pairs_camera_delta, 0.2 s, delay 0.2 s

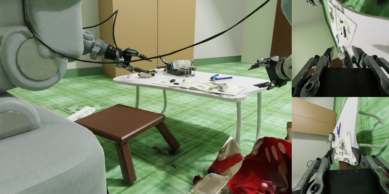R 361 -67 816, -25 8 97, 33 94 1, 54. L 7 -137 1075, 94 34 6, -32 81 48, 54. Camera 232, -1 -96 -28

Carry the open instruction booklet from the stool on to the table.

R: position x=-1 y=-25 z=-8 rotation rx=+0.4 ry=+0.0 rz=-0.1 grip=+24 | L: position x=-2 y=-25 z=-10 rotation rx=+0.0 ry=+0.0 rz=-0.2 grip=+24
